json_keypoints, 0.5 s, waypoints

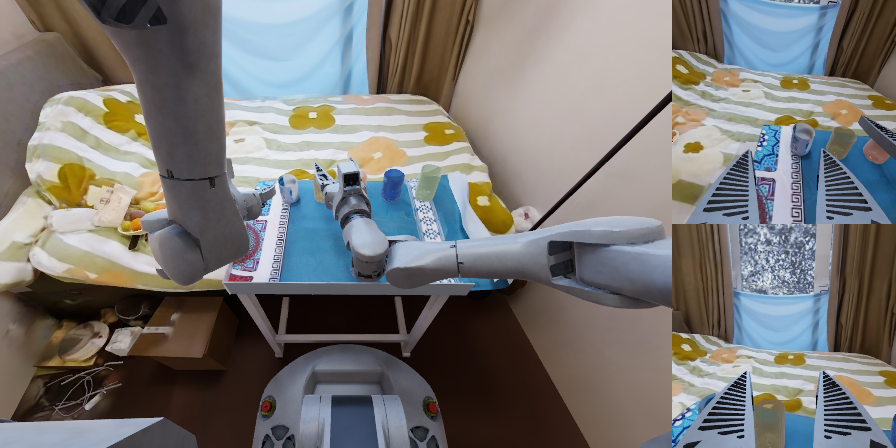R 655 41 164, 97 21 -12, 21 -98 0, 87. L 541 237 171, 84 1 -54, 7 -99 9, 86. Base. Head 0 51. Camera 47 25 631, 64 1 -76, 1 -100 -1
{"right": {"points": [538.3, 15.4, 178.9, 643.4, 92.8, 164.0, 666.0, -11.5, 164.3]}, "left": {"points": [440.2, 236.0, 235.5, 544.9, 184.3, 175.8, 537.7, 289.5, 165.9]}, "base": [0.0, 0.0, 0.000], "head": [0.000, 0.887]}

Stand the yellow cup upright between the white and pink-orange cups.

{"done": true}
